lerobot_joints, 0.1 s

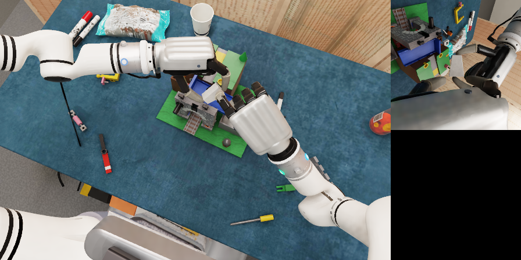R joints 52 -100 -4 -54 -107 107 -19, 354 -21 292, 48 72 -50, -6 60 80, 33, tips -4 70 126, -2 126 133, -9 86 77, -27 86 72, -46 90 69. L joints -48 -73 -24 -87 121 45 -42, 364 13 272, -30 -66 -69, 62 -68 39, 41, tips -2 65 135, 0 128 143, 10 86 85, 28 87 81, 46 93 78. Camera 132 -46 767, 28 11 -95, 39 -92 0
{"right_j1.pos": 51.5, "right_j2.pos": -100.4, "right_j3.pos": -3.7, "right_j4.pos": -54.3, "right_j5.pos": -106.8, "right_j6.pos": 107.2, "right_j7.pos": -19.1, "right_grip.pos": 35, "right_thumb_x.pos": -3.8, "right_thumb_y.pos": 69.8, "right_thumb_z.pos": 125.6, "right_index_x.pos": -2.4, "right_index_y.pos": 126.1, "right_index_z.pos": 132.5, "right_middle_x.pos": -8.9, "right_middle_y.pos": 86.0, "right_middle_z.pos": 77.1, "right_ring_x.pos": -26.8, "right_ring_y.pos": 85.6, "right_ring_z.pos": 72.1, "right_little_x.pos": -45.8, "right_little_y.pos": 90.4, "right_little_z.pos": 68.8, "left_j1.pos": -48.3, "left_j2.pos": -73.2, "left_j3.pos": -24.3, "left_j4.pos": -87.4, "left_j5.pos": 121.2, "left_j6.pos": 45.4, "left_j7.pos": -42.2, "left_grip.pos": 43, "left_thumb_x.pos": -2.0, "left_thumb_y.pos": 64.9, "left_thumb_z.pos": 135.2, "left_index_x.pos": -0.4, "left_index_y.pos": 128.0, "left_index_z.pos": 142.9, "left_middle_x.pos": 9.7, "left_middle_y.pos": 85.8, "left_middle_z.pos": 85.1, "left_ring_x.pos": 27.7, "left_ring_y.pos": 87.1, "left_ring_z.pos": 80.6, "left_little_x.pos": 46.3, "left_little_y.pos": 93.3, "left_little_z.pos": 77.8}

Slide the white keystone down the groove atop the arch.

{"right_j1.pos": 52.1, "right_j2.pos": -103.8, "right_j3.pos": -2.7, "right_j4.pos": -49.1, "right_j5.pos": -105.7, "right_j6.pos": 107.4, "right_j7.pos": -16.6, "right_grip.pos": 43, "right_thumb_x.pos": -3.8, "right_thumb_y.pos": 70.1, "right_thumb_z.pos": 125.5, "right_index_x.pos": -2.4, "right_index_y.pos": 125.8, "right_index_z.pos": 132.4, "right_middle_x.pos": -8.9, "right_middle_y.pos": 86.0, "right_middle_z.pos": 77.0, "right_ring_x.pos": -26.8, "right_ring_y.pos": 85.6, "right_ring_z.pos": 72.1, "right_little_x.pos": -45.8, "right_little_y.pos": 90.4, "right_little_z.pos": 68.8, "left_j1.pos": -48.3, "left_j2.pos": -73.2, "left_j3.pos": -24.3, "left_j4.pos": -87.4, "left_j5.pos": 121.2, "left_j6.pos": 45.4, "left_j7.pos": -42.2, "left_grip.pos": 0, "left_thumb_x.pos": -2.0, "left_thumb_y.pos": 64.9, "left_thumb_z.pos": 135.2, "left_index_x.pos": -0.4, "left_index_y.pos": 127.9, "left_index_z.pos": 142.9, "left_middle_x.pos": 9.7, "left_middle_y.pos": 85.8, "left_middle_z.pos": 85.1, "left_ring_x.pos": 27.7, "left_ring_y.pos": 87.1, "left_ring_z.pos": 80.6, "left_little_x.pos": 46.3, "left_little_y.pos": 93.3, "left_little_z.pos": 77.9}
